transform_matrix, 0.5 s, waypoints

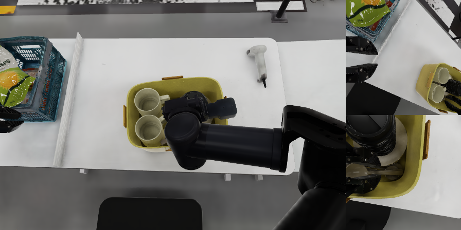R 351 -248 97, 2 -17 -98, -99 -14 0, 16. L 361 295 242, 24 -44 -87, -88 -47 0, 21. Camera 141 -202 845, 35 5 -94, -1 -100 -5
right matrix: 0.134 -0.991 0.024 0.351 -0.975 -0.136 -0.173 -0.248 0.175 0.000 -0.985 0.097; gripper: 0.016
left matrix: 0.409 -0.881 0.237 0.361 -0.763 -0.472 -0.440 0.295 0.500 -0.001 -0.866 0.242; gripper: 0.021

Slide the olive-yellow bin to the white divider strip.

right matrix: 0.135 -0.991 0.027 0.351 -0.976 -0.137 -0.169 -0.248 0.171 -0.003 -0.985 0.122; gripper: 0.017
left matrix: 0.406 -0.883 0.236 0.361 -0.764 -0.469 -0.442 0.295 0.501 0.000 -0.865 0.243
